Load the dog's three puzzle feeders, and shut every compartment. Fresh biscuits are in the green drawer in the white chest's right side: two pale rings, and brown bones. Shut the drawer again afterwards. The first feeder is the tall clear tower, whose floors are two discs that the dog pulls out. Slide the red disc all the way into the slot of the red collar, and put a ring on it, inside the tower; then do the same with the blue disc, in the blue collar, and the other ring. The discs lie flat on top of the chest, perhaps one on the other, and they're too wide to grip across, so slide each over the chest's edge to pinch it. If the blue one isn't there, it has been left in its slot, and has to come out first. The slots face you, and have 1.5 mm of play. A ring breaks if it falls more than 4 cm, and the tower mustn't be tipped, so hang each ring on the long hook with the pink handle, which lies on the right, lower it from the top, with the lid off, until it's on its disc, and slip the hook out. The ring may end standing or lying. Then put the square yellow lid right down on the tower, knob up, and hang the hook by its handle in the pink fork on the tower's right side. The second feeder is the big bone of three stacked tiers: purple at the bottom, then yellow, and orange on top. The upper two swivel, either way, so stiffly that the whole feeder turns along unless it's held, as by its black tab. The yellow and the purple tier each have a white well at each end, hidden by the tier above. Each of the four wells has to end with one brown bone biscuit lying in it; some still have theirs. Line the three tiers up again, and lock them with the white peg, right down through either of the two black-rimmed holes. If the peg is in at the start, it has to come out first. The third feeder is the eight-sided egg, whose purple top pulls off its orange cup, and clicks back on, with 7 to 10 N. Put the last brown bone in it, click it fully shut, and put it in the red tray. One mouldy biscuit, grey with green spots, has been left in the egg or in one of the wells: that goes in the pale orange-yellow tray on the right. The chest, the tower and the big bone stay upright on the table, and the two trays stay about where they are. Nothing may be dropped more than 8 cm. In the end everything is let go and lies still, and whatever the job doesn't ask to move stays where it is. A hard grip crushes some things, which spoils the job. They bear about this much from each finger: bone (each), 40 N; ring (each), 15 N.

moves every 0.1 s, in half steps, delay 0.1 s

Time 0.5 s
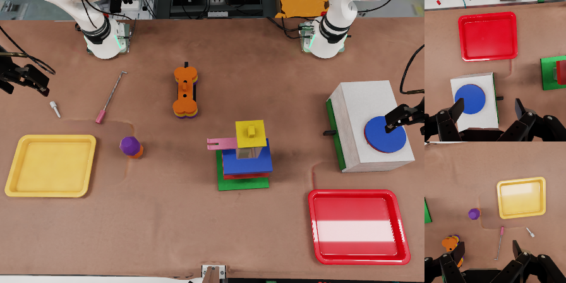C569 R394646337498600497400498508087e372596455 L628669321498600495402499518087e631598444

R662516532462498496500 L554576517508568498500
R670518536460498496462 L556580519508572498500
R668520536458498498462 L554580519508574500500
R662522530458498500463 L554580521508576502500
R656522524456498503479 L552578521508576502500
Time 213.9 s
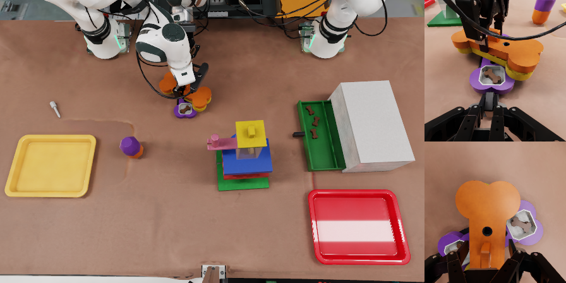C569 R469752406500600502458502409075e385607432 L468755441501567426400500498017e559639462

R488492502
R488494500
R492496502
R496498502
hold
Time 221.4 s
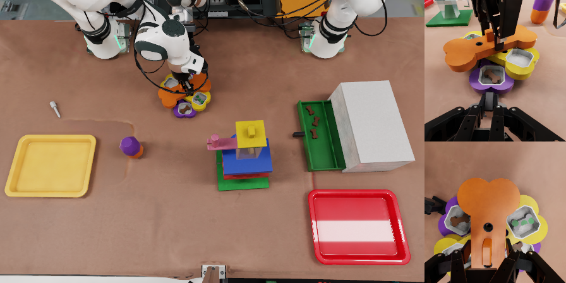C569 R467750405498600500551501414079e381608428 L467755442501567425400500499017e559640462

R504502506 L500496498
R502504512 L500496496
R502504512 L500498496
R502504512 L500498496
R502504512 L500498496
R500504510 L500498498
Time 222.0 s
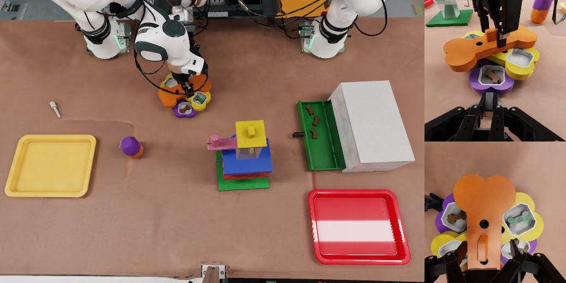C569 R467750405499600500551500414080e380608428 L467755442501567425400500499017e559640462

R500502506 L500498496
L500498498
R500484500 L500498498
R500468498 L500498498
R500438498 L500498498
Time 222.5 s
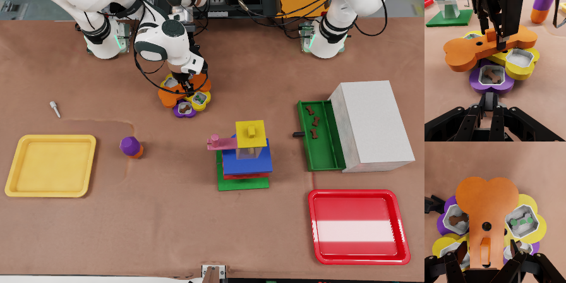C569 R468750407501600501550500414080e380607430 L467755442501567425400500499017e559640462

R496408494 L500498498
R488382474502510514500 L500498498
R479370456506518524500 L500498498
R483384442508526532500 L500498498
R495398440512530534500e524508494
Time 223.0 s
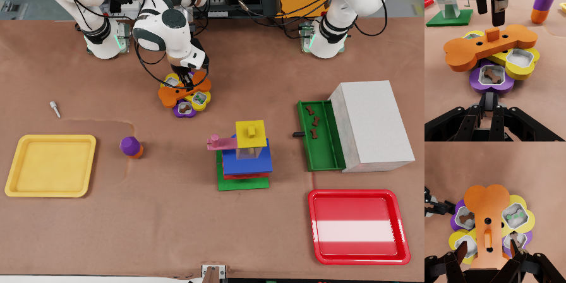C569 R467734404493600504541507409080e378604435 L467755442501567426400500499017e559640462

R501422450514528530500 L500498498
R508440464516528526500 L498498498
R514464486516520514500 L498498498
R514484502516512506500 L498498498
R512494510514506502500 L498498498
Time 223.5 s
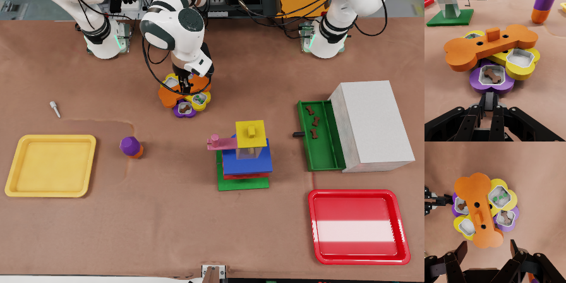C569 R467723395479598508526513404080e382605434 L468755442501567426400500498017e559640462

R506498510512504500500 L498498498
R506494510510502500500
R506492508510502500500
R506492506508502500500
R506494506506500500500
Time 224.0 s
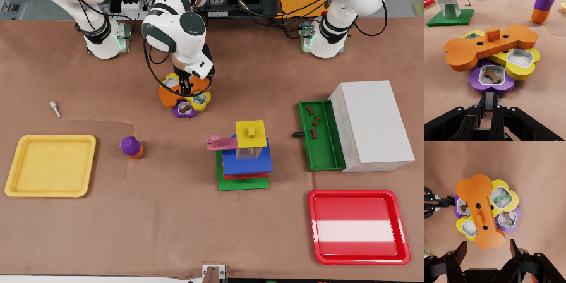C569 R467723396479597512524517404080e382606431 L468755442501567426400500498017e559640462

R506498504
R502500504
hold
hold
hold
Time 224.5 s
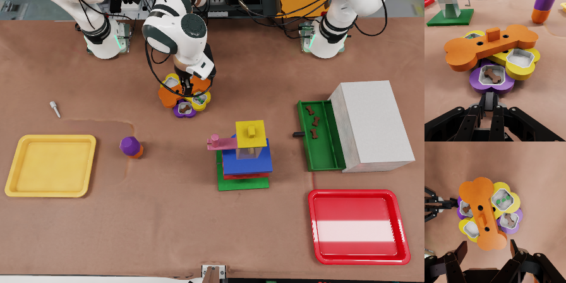C569 R468723397479597514524519405080e382607430 L467755442501567426400500498017e559640462

hold
hold
hold
hold
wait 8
R500500498498506500500 L498498500500502500529
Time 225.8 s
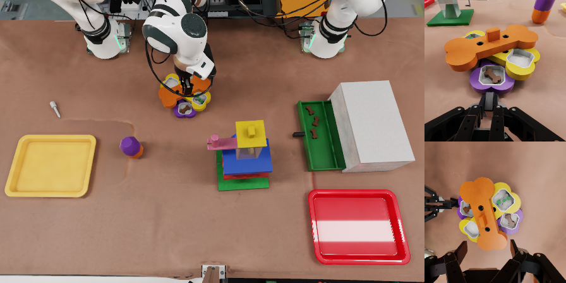C569 R468723397479597514525519405080e382607430 L468755442501567426400500498017e559640462

R502502498496510500500 L498498500500502500529
R508508498494518498500 L498498500500502500529
R514512498490528498500 L500502502500502498519
R522520498486540496500 L502508508502502498506
R528526500482550494500 L504512508
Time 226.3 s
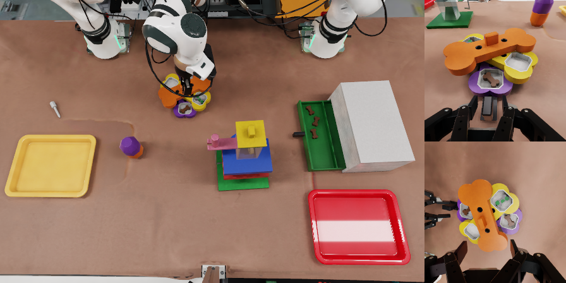C569 R470724396482598513513515402080e383607430 L467753441501566425400500499046e559639462

R532534500480558494500 L508502522
R534536502478564494500 L510492534
R536534500478568492460 L513464550
R536534500478570492460 L517434560
R534534498480570492460 L529388546504496500500
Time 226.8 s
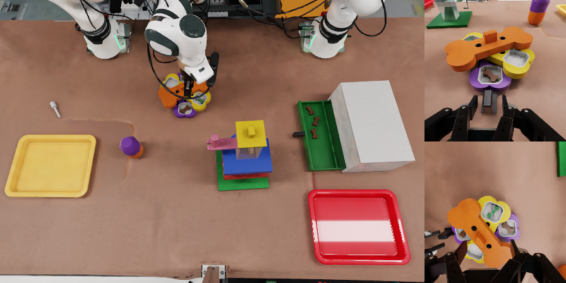C569 R477730397490599509479507402063e384608430 L467751446500566425400500500046e561636463

R532536498480570492463 L538354526506496500500
R528544498482564492480 L590372483514494502500
R526550498484558492487 L639406448522490504500
R518562496486544494500 L683454420528488504500
R512572496488532496500 L705486408532488504500
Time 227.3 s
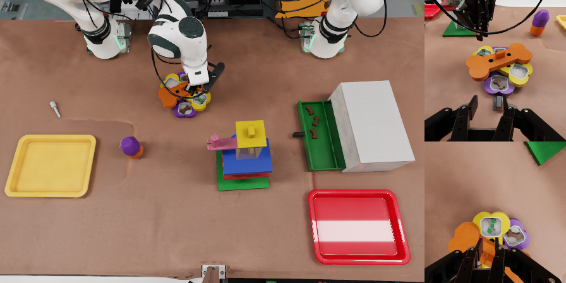C569 R482737397499600503443502418027e388609430 L481730444503573432400499494046e576618462

R508580498490520498500 L713502408534488506500
R508588502494510498500 L713502416534488506500
R510572504498506498500 L709496422532488506500
R512554506 L705490426530486506500
R512536506 L699490426528486508500
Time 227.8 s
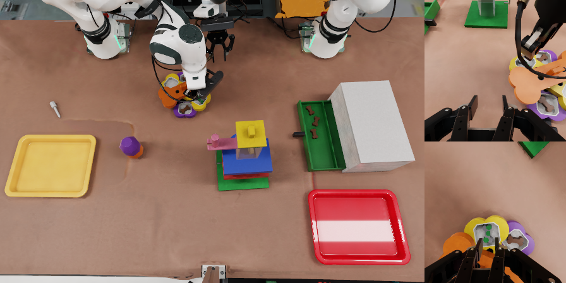C569 R482746396499600501439500421027e391611428 L512732428508586449401501486046e600602459

R514526502 L695492426526486508500
R514520502 L691496424526486508500
R512520504 L687500424526484508500
R510516502 L681504424526484508500
R506510500 L677508424526484508500
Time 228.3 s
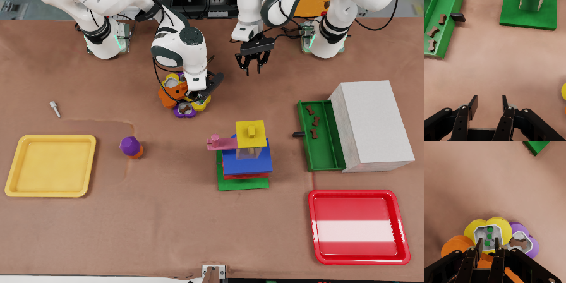C569 R483749397499600500438500422027e391612426 L547734412512594468403504476046e621595467

R504504496 L673512424526484506500
R502498496 L669514422526484506500
R502496496 L667516422526484504500
R500496498 L665518422526484504500
L655520426524484504500
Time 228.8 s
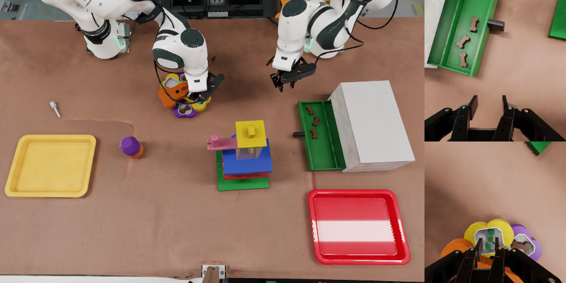C569 R484750396500600500437500422027e392614425 L581738396514598487406509467046e631594468

R496498502 L647522430524484502500
R496498502 L613540447518486500494
R496498502 L584560461514490498494
R496498502 L546576471510494496494
R496498502 L520586478506498496500
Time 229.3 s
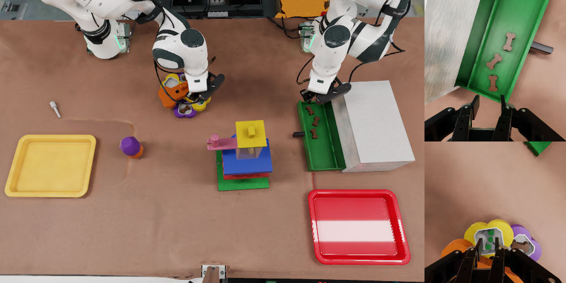C569 R484750396500600500437500422027e392614425 L603743388513599499408512462040e633595462

R496498502 L506568480
R496498502 L504546480
R496498502 L502524478
R496498502 L502508478
L502502484
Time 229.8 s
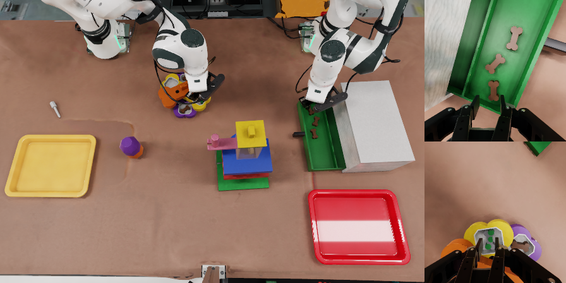C569 R484750396500600500437500422027e392614425 L604752387515599501409514462040e627596453

L502502492
hold
hold
L498502504
L500502502
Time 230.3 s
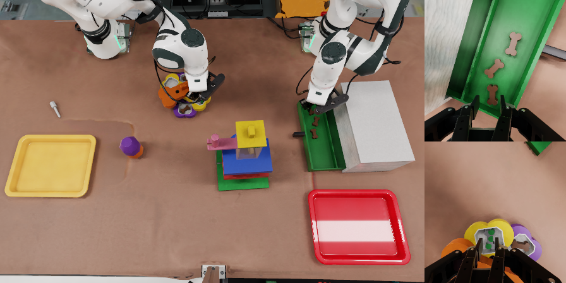C569 R484750397500600500438500422027e392614425 L604752386515599501409514461040e626596452

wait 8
R496504498500496500500
R496510498500494500500
R498510498500494500500
R498508496500494500500
R500506496
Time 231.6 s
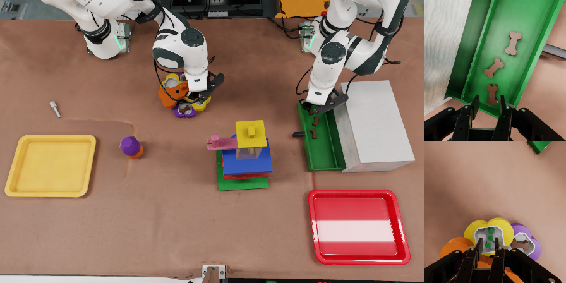C569 R483750397499600500438499421027e392613425 L604752386515599501409514461040e626596452

R502506496
R502506496
R502506496
R502506496
R502506496
R502510498
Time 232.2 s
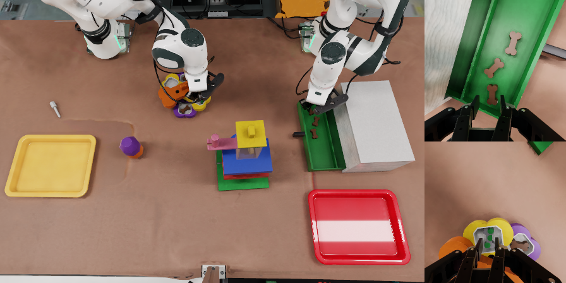C569 R483750397499600500440499420027e392613425 L604752386515599501409514461040e626596452

R504514498
R506520500
R508524504
R510526506
R514528508
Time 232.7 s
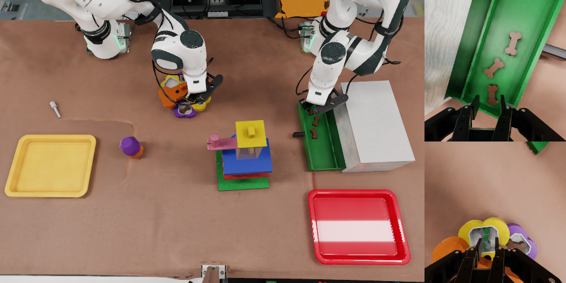C569 R481752395498600499440498420027e392614425 L604752386515599501409514461040e626596452

R516530508
R518530508
R516528508
R516528508
R516528508504504496500
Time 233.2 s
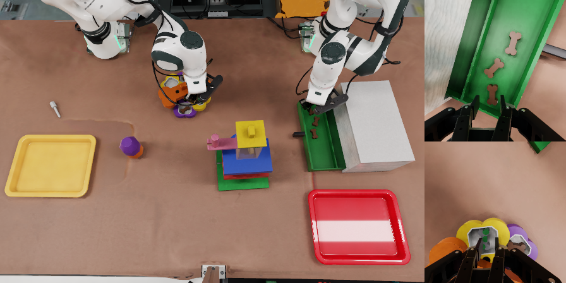C569 R481752395498600499441498419027e392614424 L604752386515599501409514462040e626596452

R516528508504504496500
R516528510504504496500
R516528510504504496500
R516528510504504496488
R516528510504504496488
R514528510504504496488
R514526516504504496500e512518484
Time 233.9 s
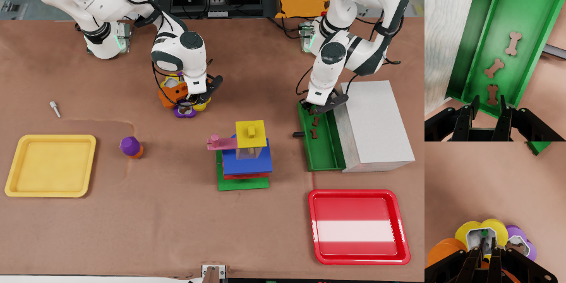C569 R481752394498600498441497419015e392614424 L604752386515599501409514462040e626596452

R514526516504504496500
R514526516506504496500
R514526516506504498500
R514526516506504498500
R514526516506504498500
R514526516506504498500
R514526516506504498500
R514526516506504498500
R514526516506504498500
R514526516506504498500
R514526516506504498500
R514526516506504498500
R514526516506504498500
R514526516506504498500
R514518516506504498500
R514510516506504498500
R514502516506504498500
R514494516506504498500
R514486516506504498500
R514480514506504498500
R510480512506506498500
R506484510504506498500
R506486508504506500512
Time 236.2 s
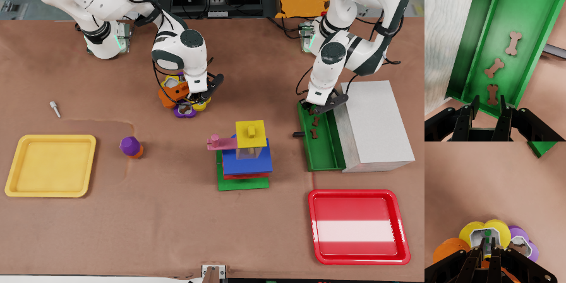C569 R483751395499600498442498419015e392614424 L604752386515599501409514462040e626596452

R506486510504506500512
R506488510504506500512
R506488510504506500500
R506488510504506500500
R506488510504506500500
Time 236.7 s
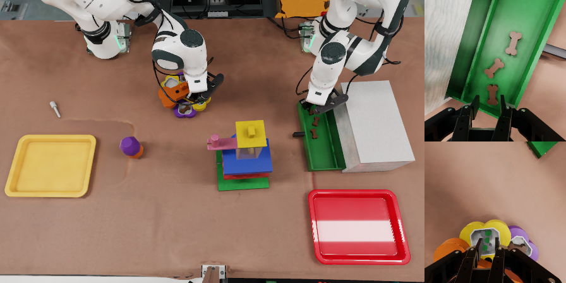C569 R483751396500600498442498419027e392614424 L604752386515599501409514462040e626596452

R504492508504506500500
R504496504
R502502500
R500508498
R500508498
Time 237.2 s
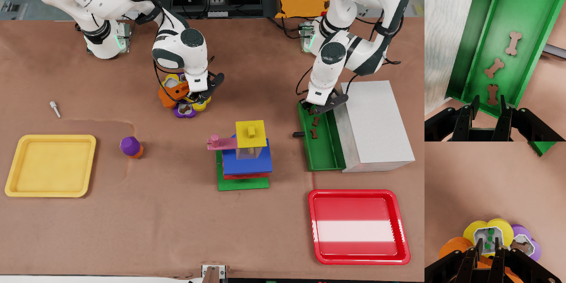C569 R483750397499600500440499420027e392614425 L604752386515599501409514462040e626596452

R502508500
R502508500
R502508500
R502508500
R502508498
R502508500
R502506500
R504506502
R504506504
R506504504
R506504502
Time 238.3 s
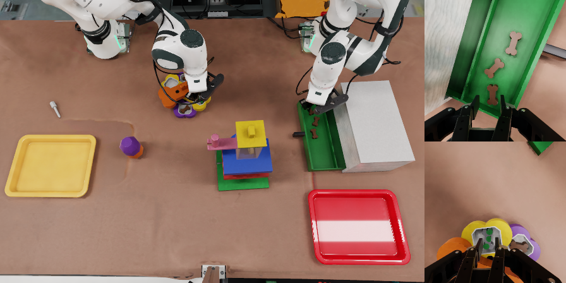C569 R483751396499600500440499420027e392614425 L604752386515599501409514461040e626596452

R504504502
R504504500
R504502498
R504500498
R504500498
